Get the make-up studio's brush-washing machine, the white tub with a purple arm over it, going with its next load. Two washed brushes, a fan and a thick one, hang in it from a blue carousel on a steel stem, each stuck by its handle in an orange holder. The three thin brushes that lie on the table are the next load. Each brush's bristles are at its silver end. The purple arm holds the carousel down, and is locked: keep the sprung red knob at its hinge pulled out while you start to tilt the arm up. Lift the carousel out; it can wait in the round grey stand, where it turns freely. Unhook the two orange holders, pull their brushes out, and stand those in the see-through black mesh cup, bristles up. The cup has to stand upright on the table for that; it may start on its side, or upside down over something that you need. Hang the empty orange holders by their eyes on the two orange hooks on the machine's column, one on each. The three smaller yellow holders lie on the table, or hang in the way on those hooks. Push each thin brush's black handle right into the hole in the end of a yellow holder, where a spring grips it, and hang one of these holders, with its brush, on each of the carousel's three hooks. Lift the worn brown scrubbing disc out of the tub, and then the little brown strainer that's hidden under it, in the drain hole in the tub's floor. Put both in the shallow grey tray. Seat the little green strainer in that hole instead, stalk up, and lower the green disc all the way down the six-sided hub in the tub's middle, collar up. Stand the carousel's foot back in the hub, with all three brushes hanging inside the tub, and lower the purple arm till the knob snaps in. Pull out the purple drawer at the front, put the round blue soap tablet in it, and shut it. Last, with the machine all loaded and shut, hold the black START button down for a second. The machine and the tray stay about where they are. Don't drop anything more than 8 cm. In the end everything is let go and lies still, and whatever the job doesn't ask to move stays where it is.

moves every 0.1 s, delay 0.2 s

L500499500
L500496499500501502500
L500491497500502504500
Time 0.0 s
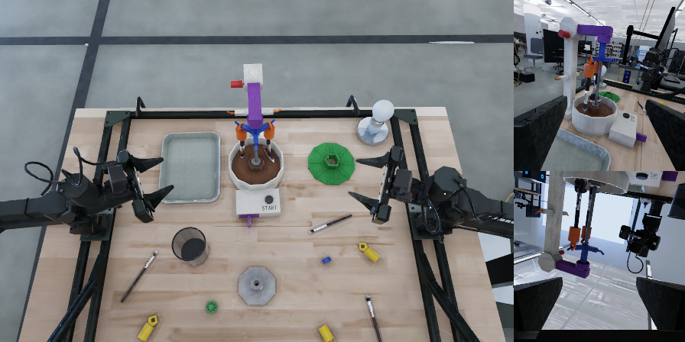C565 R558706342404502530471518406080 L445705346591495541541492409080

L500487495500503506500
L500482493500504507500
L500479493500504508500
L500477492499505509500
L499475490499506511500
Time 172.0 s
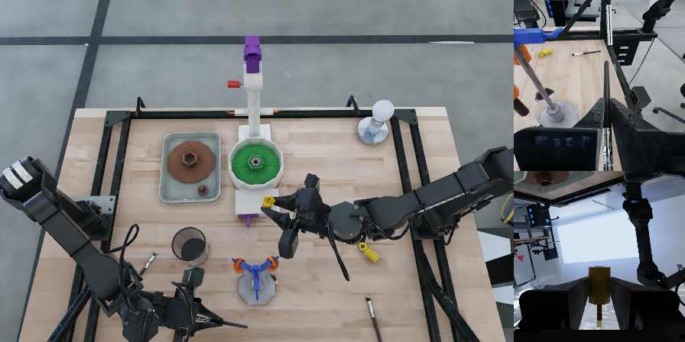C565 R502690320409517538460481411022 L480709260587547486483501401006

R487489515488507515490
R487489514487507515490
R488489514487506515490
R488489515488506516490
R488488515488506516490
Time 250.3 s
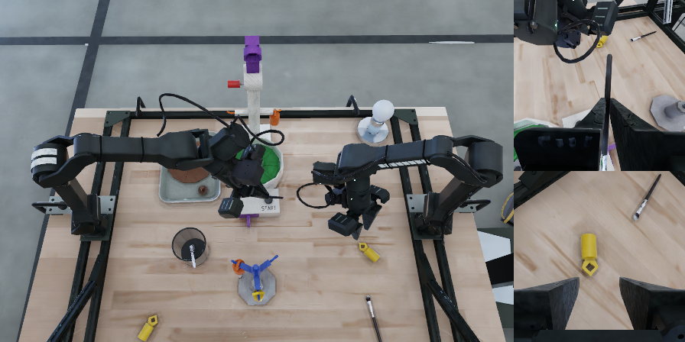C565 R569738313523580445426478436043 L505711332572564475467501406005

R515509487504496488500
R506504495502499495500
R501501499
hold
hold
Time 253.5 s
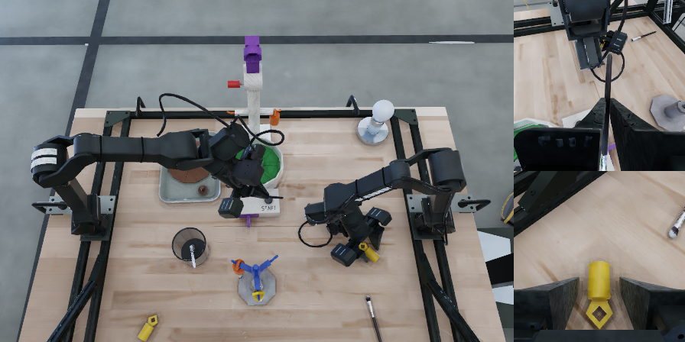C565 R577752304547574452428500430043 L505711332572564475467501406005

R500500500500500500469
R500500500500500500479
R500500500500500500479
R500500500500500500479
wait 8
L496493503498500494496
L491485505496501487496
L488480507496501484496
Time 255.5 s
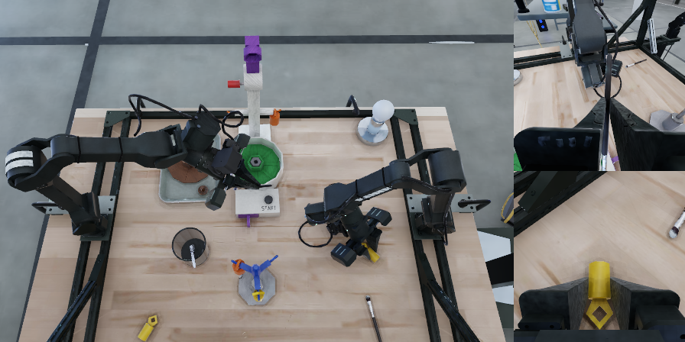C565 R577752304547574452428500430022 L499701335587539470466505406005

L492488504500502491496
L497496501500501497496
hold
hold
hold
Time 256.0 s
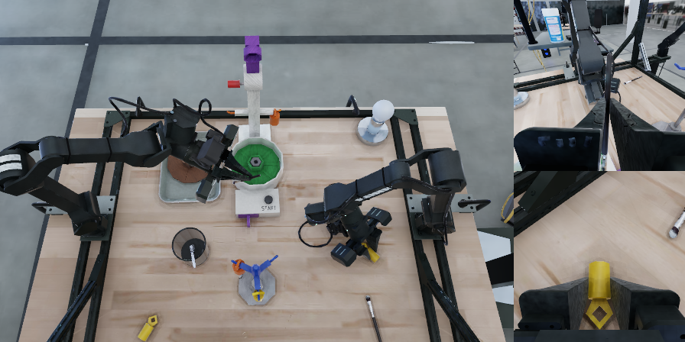C565 R577752304547574452428500430022 L496695337591524467464509407005

hold
R499486500500499501490
R498472500500498502490
R493465501500495509490
R488465501500492516490
R483469503500490520490
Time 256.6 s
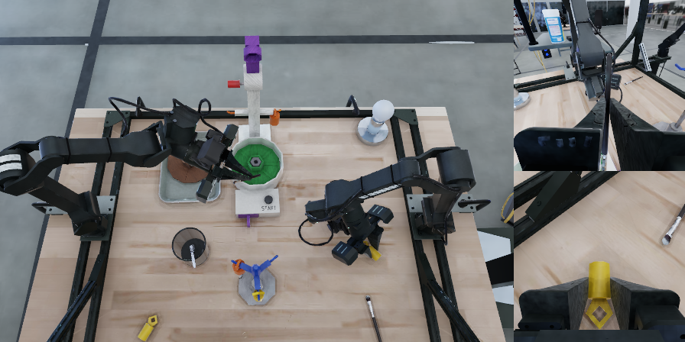C565 R576746304546575453429499429022 L496695337591524467464509407005

R481474504501491520490
R480477506501492519490
R478477507501492519490
R477477507502492520490
R477477508502492520490
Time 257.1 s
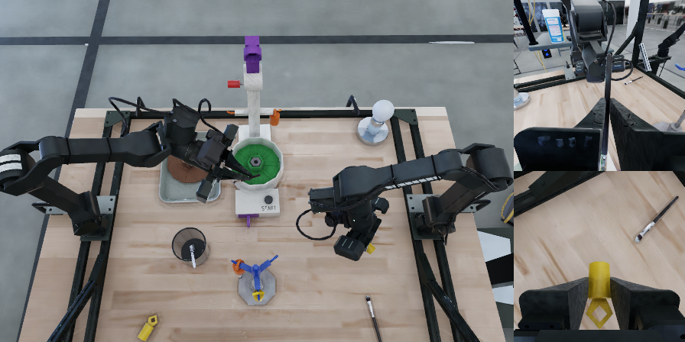C565 R568732306526587459444479420022 L496695337591524467464509407005

R476477508502493520490
R476477509503493520490
R477478508504493520490
R476478508505492520490
R476477509505492520490
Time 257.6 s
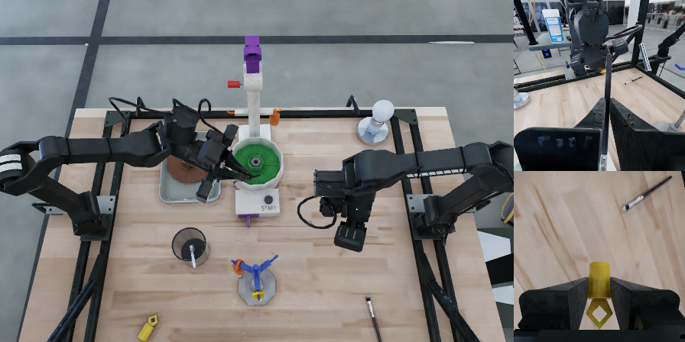C565 R556721310501593464465467413022 L496695337591524467464509407005

R476477509506493519490
R476477509506494519490
R476476508507494519490
R476476509507494519490
R476476509508494519490
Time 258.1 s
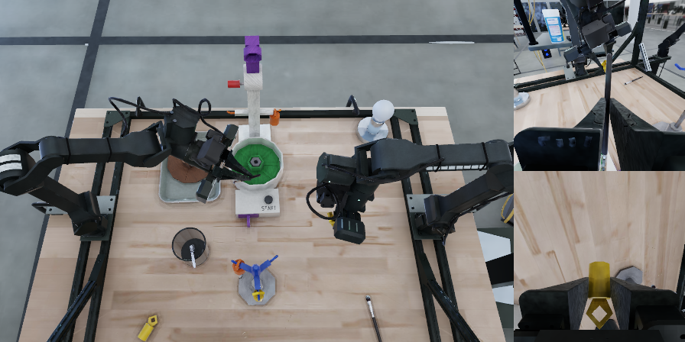C565 R545710314474592471487467407022 L496695337591524467464509407005

R476476509508494520490
R476475509509494519490
R476475508509495519490
R476476508509495518490
R476475509510496519490
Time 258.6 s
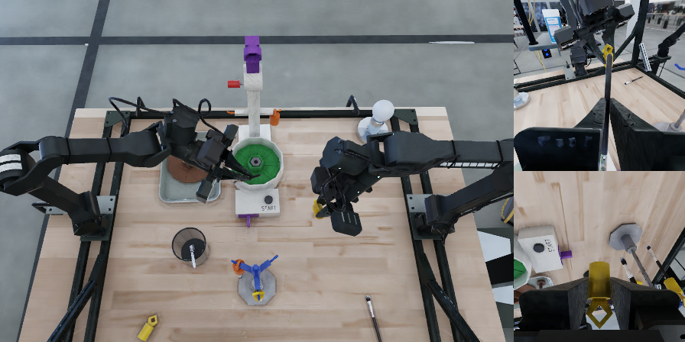C565 R532699319447582479506479402022 L496695337591524467464509407005

R477475509510496518490
R477476510511497518490
R476476510511498518490
R476476510511499518490
R476477510511499518490
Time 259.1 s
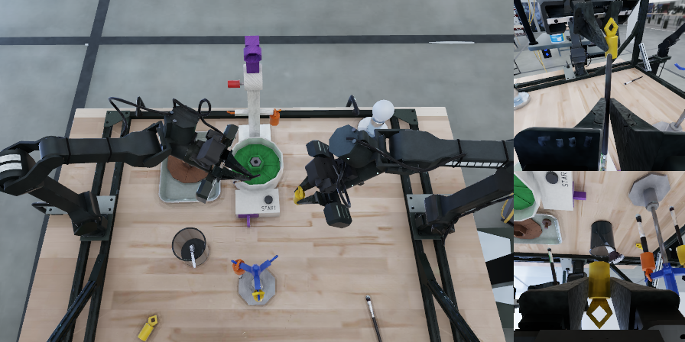C565 R520688323425565487517499401022 L496695337591524467464509407005

R476480512512499518490
R476482513512500518490
R482488510509501513490
R489495508505501508490
R493499505503501505490
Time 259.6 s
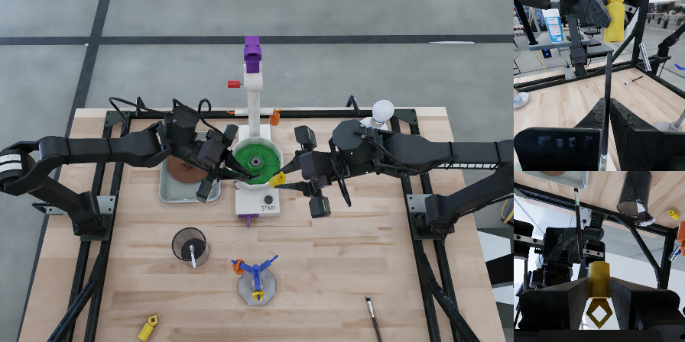C565 R508678328409541495515524404022 L496695337591524467464509407005

R494498504503501504490
R495498503503501503490
R496499503502500503490
R497499503502500503490
R496499503502500503490
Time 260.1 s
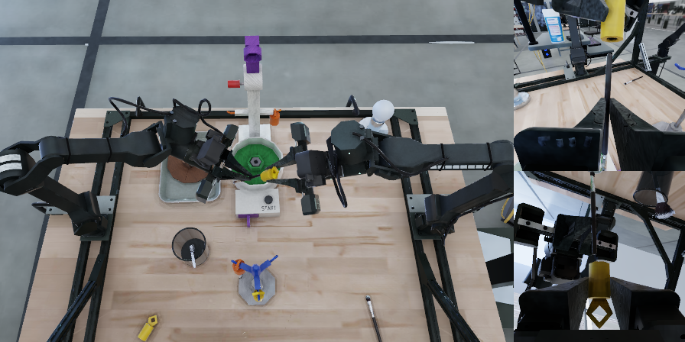C565 R504677331406533499512530405022 L496695337591524467464509407005

R496499502502500502490
R498500501
hold
hold
hold
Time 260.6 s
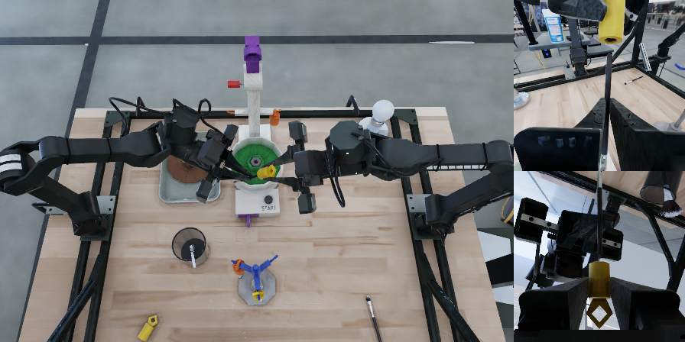C565 R503677332405530500511533406022 L496695337591524467464509407005

L501498499
L502498499
L502495499
L502496499
L502495499
L503495499
L503495499
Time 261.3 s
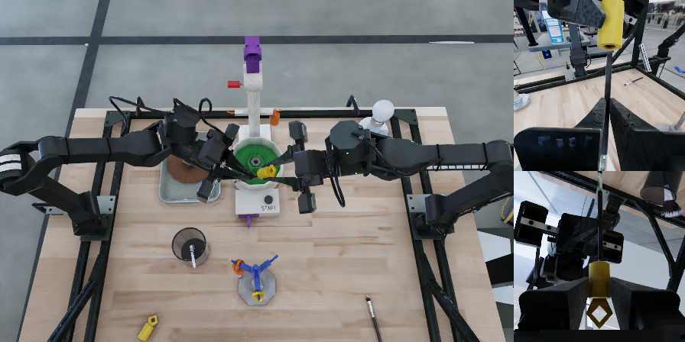C565 R503677332405530500511533406022 L496693337591524467464510407005

L502496499
L502496499
L503496499
L503495499
L503495499
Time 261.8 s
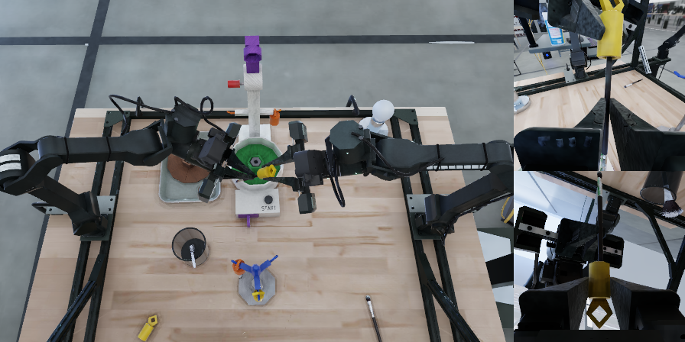C565 R503677332405530500511533406022 L498691336591524467464510407005

L502497499
L502496499
L502496499
L503496499
L503496499
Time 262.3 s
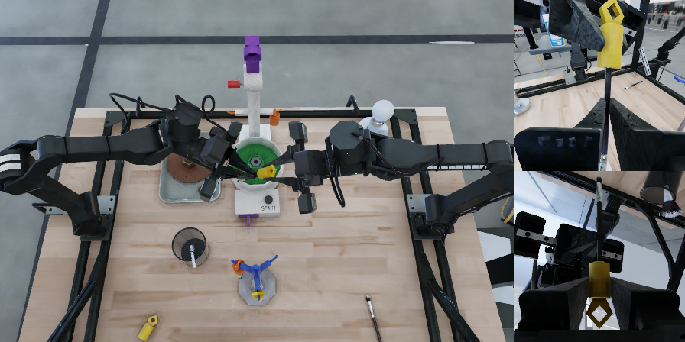C565 R503677332405530500511533406022 L499689336591524467464510407005

L500500500
L500500500
hold
hold
hold
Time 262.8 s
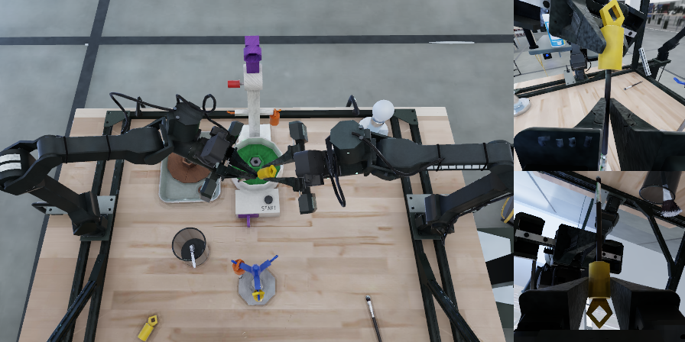C565 R503677332405530499511532406022 L499689336591524467464509407005

hold
L502497500
L502496499
L502497499
L502497499
L502496499
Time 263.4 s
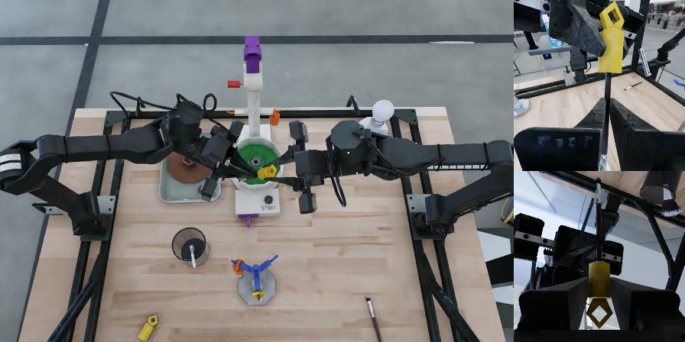C565 R503677332405530499511533406022 L499688335591524467464510407005

L501497499
L502498499
L502497499
L502497499
L502497499
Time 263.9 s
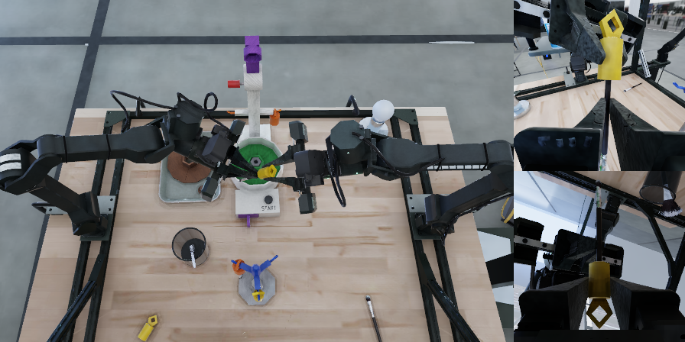C565 R503677332405530499511533406022 L500686335591524467464510407005

L502496499
L502497499
L502497499
L500500500
hold
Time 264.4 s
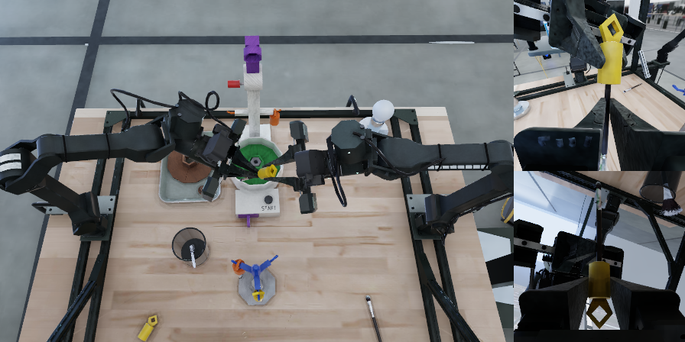C565 R503676332405530499511533406022 L500685335591524467464509407005

hold
hold
hold
L501499499500500500520
L501499499500500500520
L501499500500500500516
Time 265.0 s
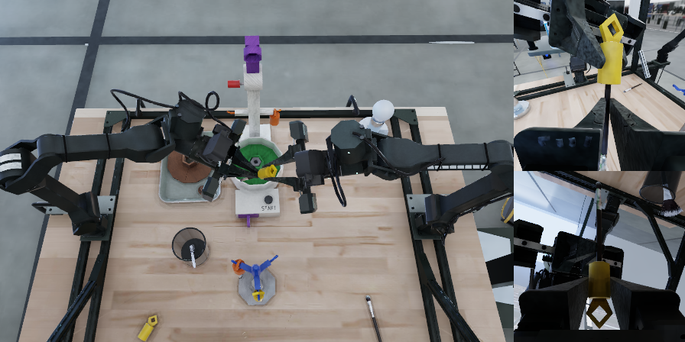C565 R503677332405530499511533406022 L501685335591524467464509407006

hold
hold
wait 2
L495498501
L491497503
L490496503
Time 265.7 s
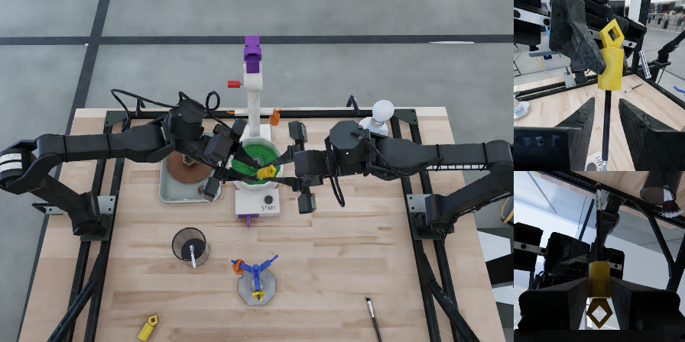C565 R503677332405530500511533406022 L501685335591524467464509407024

L491497502
L492497503
L492498503
L494499502
L490489503
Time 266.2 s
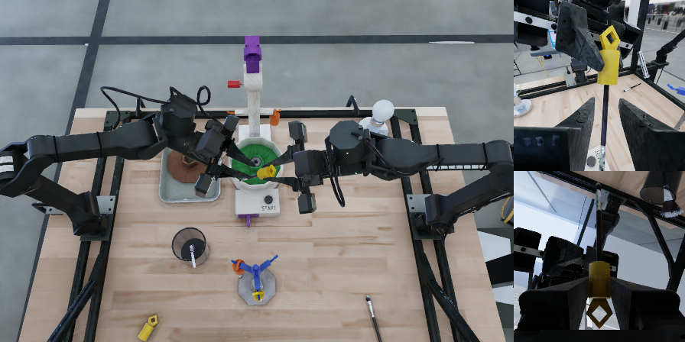C565 R503677332405530500511533406022 L496683336591524467464509407024

L485479505
L489484503
L497495501
hold
hold
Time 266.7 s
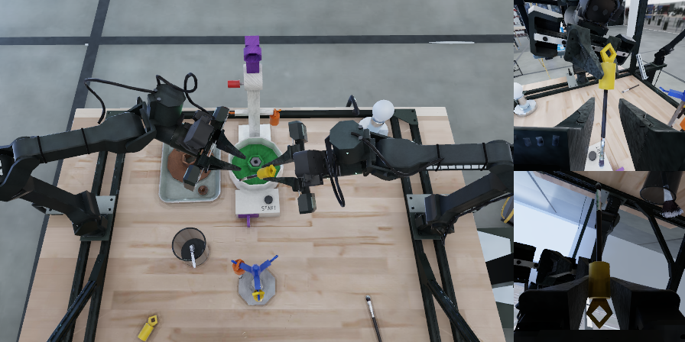C565 R503677332405530500511533406022 L492678338591524467464509407024

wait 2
L498505490499501502500
L493519465499504508500
L484534439500507514500
L474543429501509517500
L469541437503508516500
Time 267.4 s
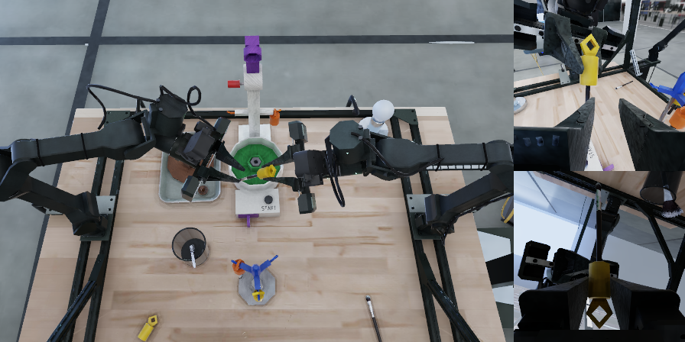C565 R503677332405530500511533406022 L490682328588530463460506409024

L475529459503506511500
L488512483501503505500
L497502497
L500499501
hold
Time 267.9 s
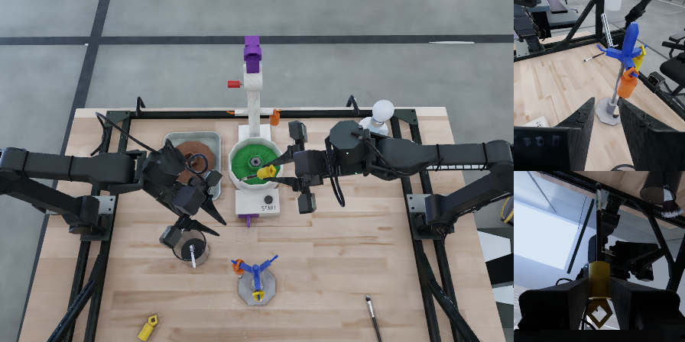C565 R503677332405530500511533406022 L480696307577547456450500413024

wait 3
R503508490499498494490
R506516481499495488490
R508519475498493484490
R508522474498492483490
R508522473498492483490
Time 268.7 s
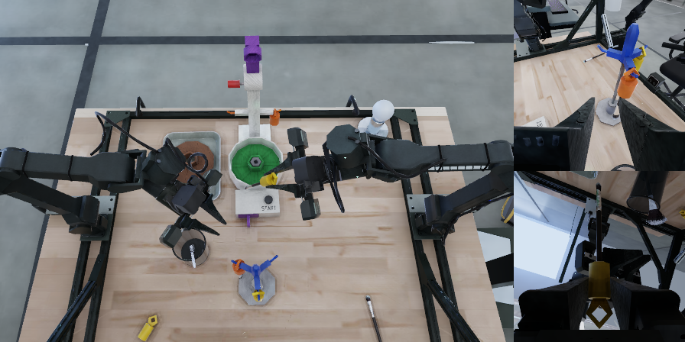C565 R505680327408540496518530406022 L480696307577547456450500413024

R508522473499492482490
R508521474499492482490
R509521474499492483490
R509521473500492483490
R509521474500492483490
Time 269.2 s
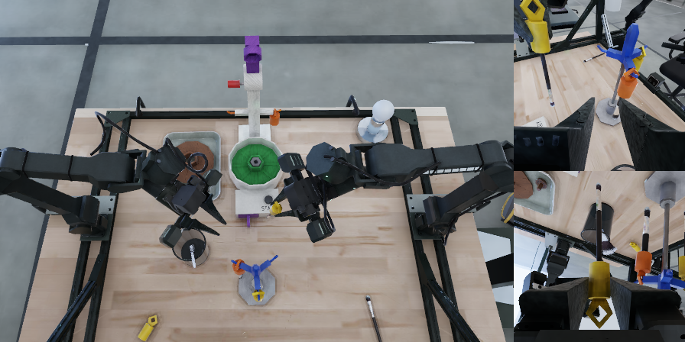C565 R509691314426565483538519409022 L480696307577547456450500413024

R505512484500495490490
R505511486500496491490
R505512485500496490490
R505512485500495489490
R504509490500497493490
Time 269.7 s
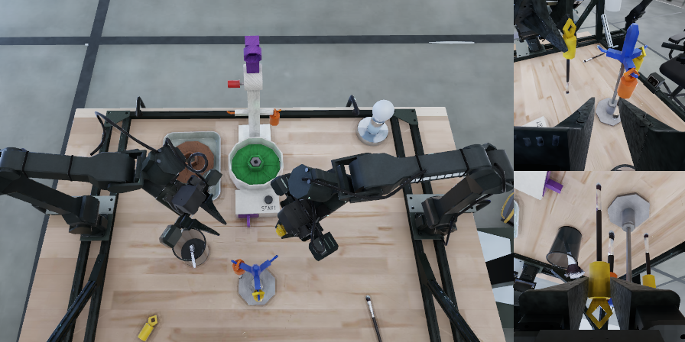C565 R513698304444579476550510414022 L480696307577547456450500413024

R503506492500498495490
R502507492500498495490
R502506493500498495490
R502504494500498496490
R502503496500498497490
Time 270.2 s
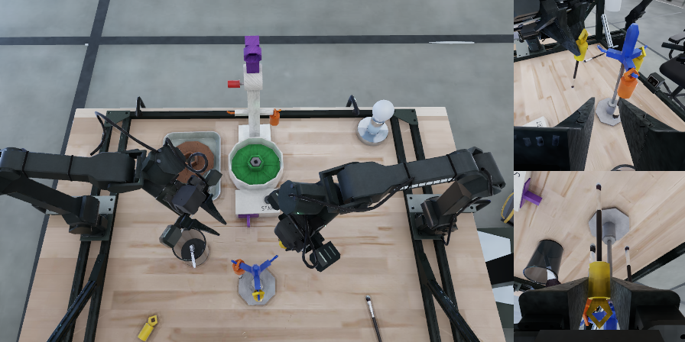C565 R514702299455586474556503417022 L480696307577547456450500413024

R502503496500499497490
R502504496501499497490
R501503496500499497490
R501503496
R501502498
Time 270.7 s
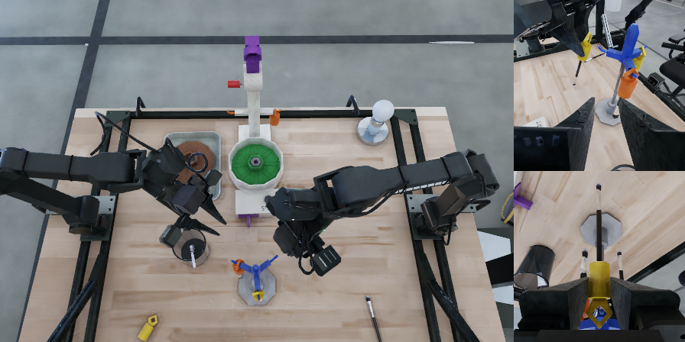C565 R515704297461588473558501418022 L480696307577547456450500413024

R500502499
hold
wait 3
R493503496500498500490
R487505492500497500490
R489503494
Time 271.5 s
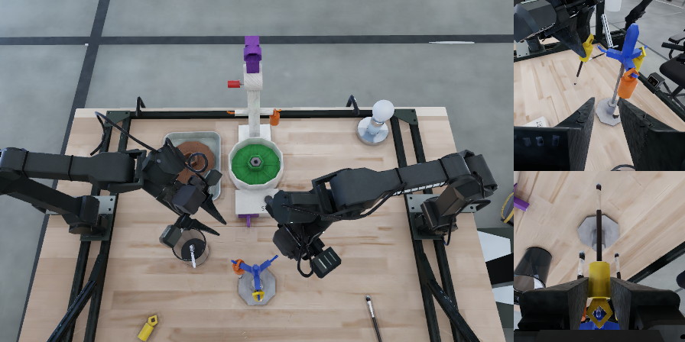C565 R515704296462588472558500419022 L480696307577547456450500413024

R492503494497499505490
R491504494494499508490
R491504494494500509490
R493502495494500509490
R495501497494500509490
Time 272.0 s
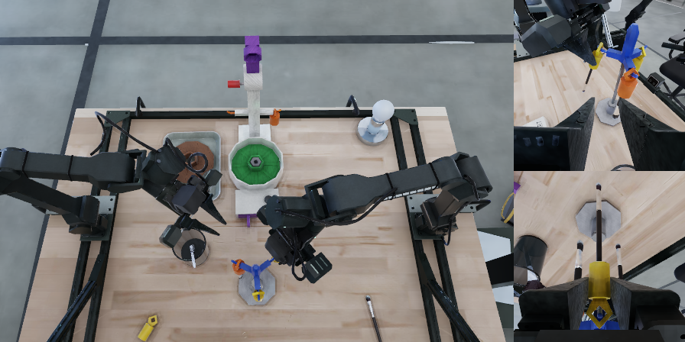C565 R510707293457584467561500421022 L480696307577547456450500413024

R496501496494499508490
R497500498495500506490
R497501498495500506490
R496501497495500507490
R496502497494500508490
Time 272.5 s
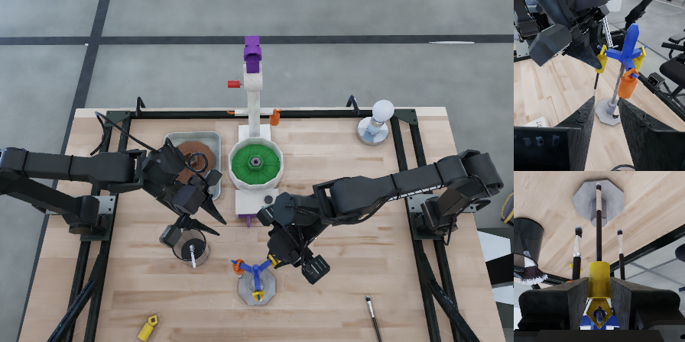C565 R508708291447574459561500421022 L480696307577547456450500413024

R498500499496500505490
hold
hold
hold
hold
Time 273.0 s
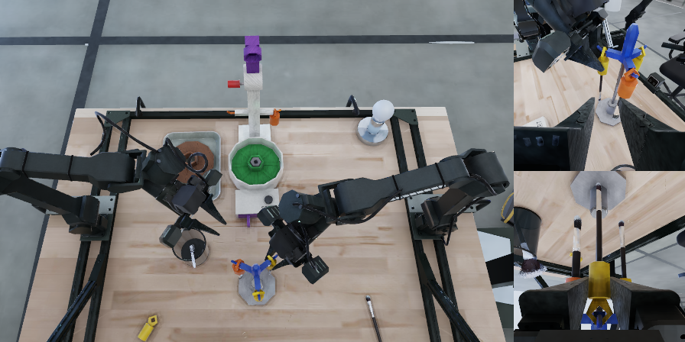C565 R507709290441567455561500420022 L480696307577547456450500413024

R500500500500500501517
R500500500500500500517
R500501500500500500515
hold
hold
hold
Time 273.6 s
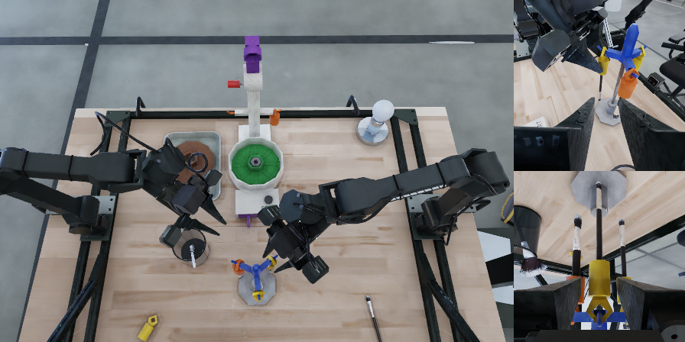C565 R507709290441567455561500420037 L480696307577547456450500413024

hold
R505495504
R510489507
R513481509
R514476510
R511476508
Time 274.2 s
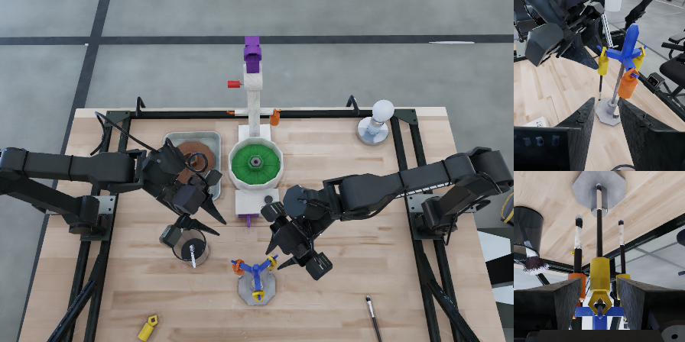C565 R509706292441567455560500420037 L480696307577547456450500413024

R507479506
R503488503
R501495501
R500499500
R501500500
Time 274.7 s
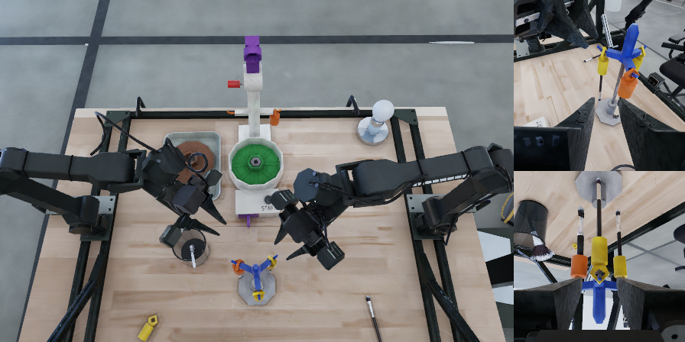C565 R513697295441567455560500420037 L480696307577547456450500413024

hold
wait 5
L502503495501499500500
L507512485501496502500
L510521472501493503500
L510524465501491503500
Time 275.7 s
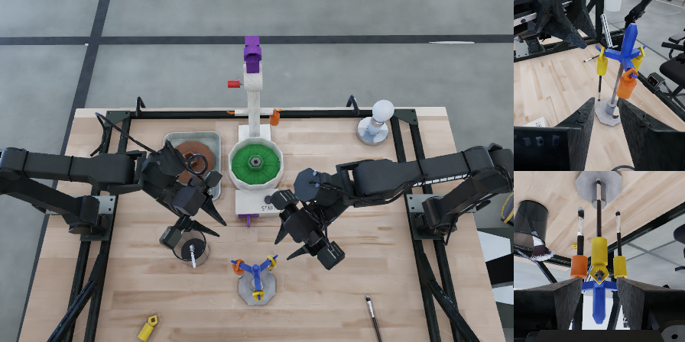C565 R513697295441567455560500420037 L480697305577547457451501413024

L507521466500492501500
L503514476500494500500
L501507490
L500502499
hold
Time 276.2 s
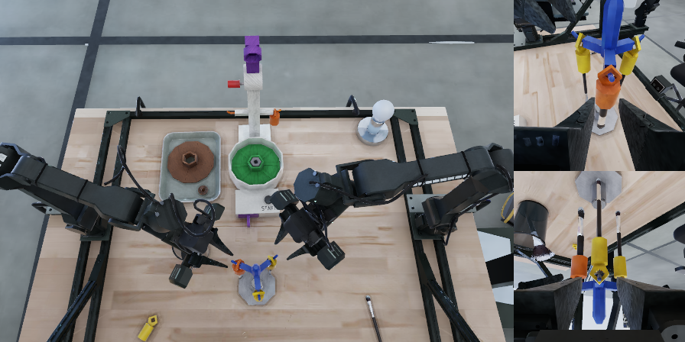C565 R513697295441567455560500420037 L484705291580549467461500408024

hold
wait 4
L503502498500500500521
L506503497500501500521
L507503497500501500513
L506503497
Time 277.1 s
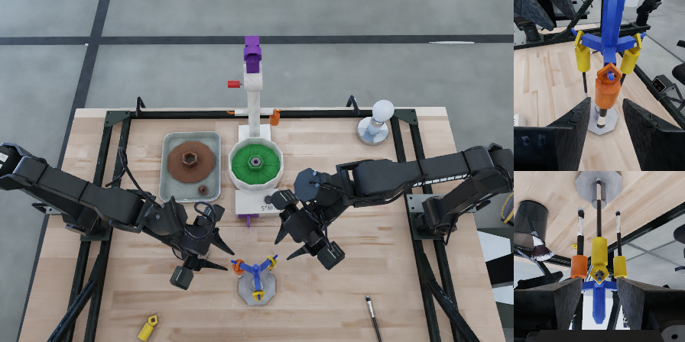C565 R513697295441567455560500420037 L484706291580550467462501408038

L505502497
L504502498
L503502498
L503502498
L504501498
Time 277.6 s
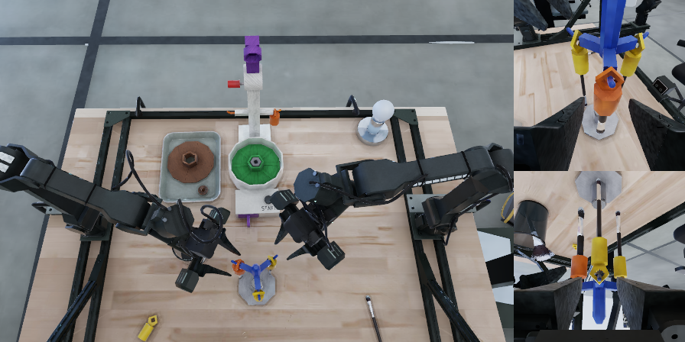C565 R513697295441567455560500420037 L487708290580550466461501408045

L505502498
L504502498
L504502499
L504502498
L505502498
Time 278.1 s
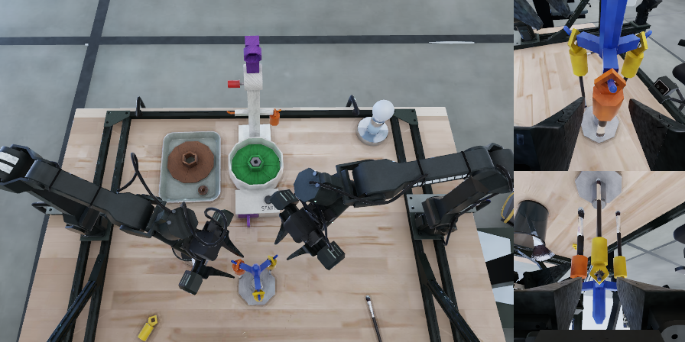C565 R513697295441567455560500420037 L488709289580550466461501408045

L504503498
L504502498
L503502499
hold
hold
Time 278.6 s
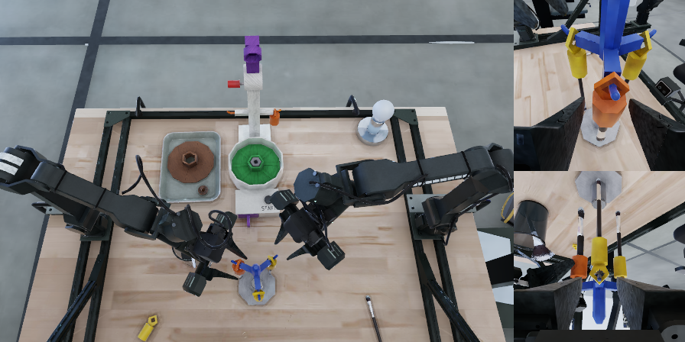C565 R513697295441567455560500420037 L490710288580550466461501408045

hold
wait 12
L500499499500500499460
L500499500500499499460
L500501501500500500469
L499501501500500500474
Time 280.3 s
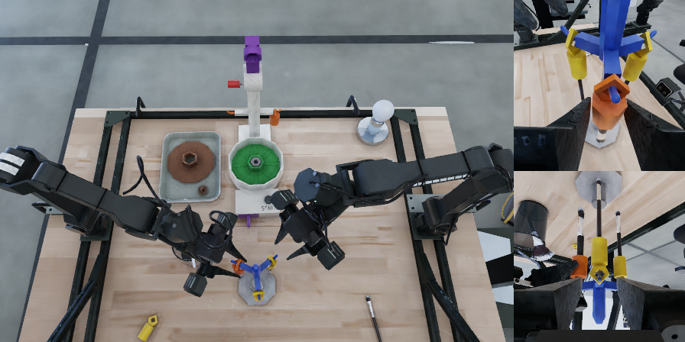C565 R513697295441567455560500420038 L491710288580549466461501408030

L499500500500500500474
L500501499500500500474
L497499501502499506490
L495498503505498511490
L492498504506499515490
